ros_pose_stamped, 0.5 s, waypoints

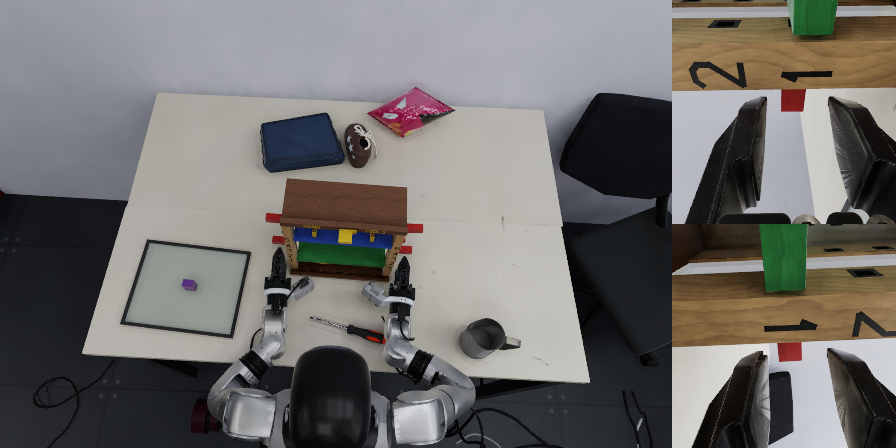R 351 -161 76, 99 -11 1, -1 0 100, 34. L 364 138 73, 100 2 0, 0 0 -100, 33. Camera -18 10 1096, 42 -1 -91, 3 -100 2
right_pose: {position: {x: 0.3506, y: -0.1607, z: 0.0757}, orientation: {x: 0.523, y: 0.470, z: 0.475, w: 0.529}}
right_gripper: {position: 0.0339}
left_pose: {position: {x: 0.3642, y: 0.1377, z: 0.0727}, orientation: {x: -0.504, y: 0.496, z: -0.495, w: 0.504}}
left_gripper: {position: 0.0335}

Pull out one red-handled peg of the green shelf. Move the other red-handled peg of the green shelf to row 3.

right_pose: {position: {x: 0.3877, y: -0.1647, z: 0.0727}, orientation: {x: 0.527, y: 0.469, z: 0.471, w: 0.529}}
right_gripper: {position: 0.0344}
left_pose: {position: {x: 0.4030, y: 0.1414, z: 0.0722}, orientation: {x: -0.506, y: 0.495, z: -0.494, w: 0.506}}
left_gripper: {position: 0.0341}
